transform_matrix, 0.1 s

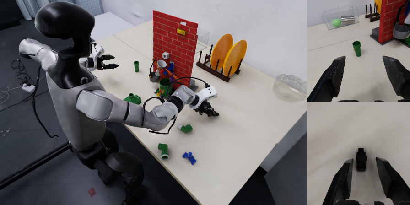R 441 -246 42, 64 -44 -63, -57 -82 -1, 35. L 261 231 120, 95 -19 -25, -23 -96 -14, 59. Camera -118 -534 683, 44 54 -72, 77 -64 0
right matrix: 0.511 -0.573 0.641 0.441 -0.369 -0.819 -0.439 -0.246 0.777 -0.012 -0.630 0.042; gripper: 0.035
left matrix: 0.216 -0.232 0.948 0.261 -0.191 -0.963 -0.192 0.231 0.957 -0.140 -0.253 0.120; gripper: 0.059

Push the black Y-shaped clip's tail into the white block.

right matrix: 0.516 -0.567 0.642 0.447 -0.357 -0.824 -0.440 -0.249 0.778 -0.002 -0.628 0.031
left matrix: 0.216 -0.232 0.948 0.262 -0.192 -0.963 -0.191 0.231 0.957 -0.141 -0.253 0.120; gripper: 0.060
